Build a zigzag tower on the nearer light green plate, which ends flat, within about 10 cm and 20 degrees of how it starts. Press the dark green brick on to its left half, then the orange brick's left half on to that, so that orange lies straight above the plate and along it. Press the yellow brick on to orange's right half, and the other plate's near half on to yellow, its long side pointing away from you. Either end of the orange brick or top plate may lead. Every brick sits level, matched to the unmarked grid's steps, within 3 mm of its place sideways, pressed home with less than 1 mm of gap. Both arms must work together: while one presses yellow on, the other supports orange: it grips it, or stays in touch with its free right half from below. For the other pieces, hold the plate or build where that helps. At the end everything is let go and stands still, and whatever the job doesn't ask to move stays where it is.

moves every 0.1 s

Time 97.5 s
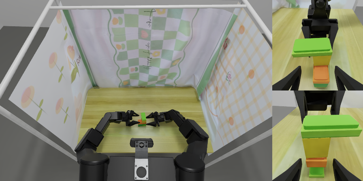C557 R515795376403525492492500600051e597743329 L503785376591541509509501400055e411756317

L508505498
L508505498
L508505498
L507502498
L504502498
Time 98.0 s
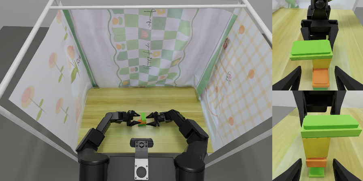C557 R515795376403525492492500600051e597743329 L505786376591540508509500400055e412757317

L501503498
L501502498
L501501498
hold
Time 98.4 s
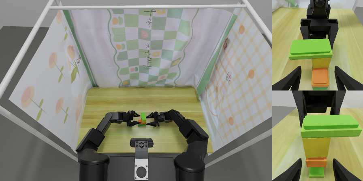C557 R515795376403525492492500600051e597743329 L505786376591540508509500400055e413757317

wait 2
R499501499 L505502499
R498502499 L509504498
R497503498 L509504497
R497503498 L506504499
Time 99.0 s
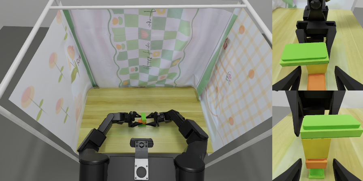C557 R514796375403524492492500600051e596743329 L508787374591540507508499400055e415758317

R497504498 L504504501
R498504499 L504503502
R499503498 L506503502
R500502498 L506503502
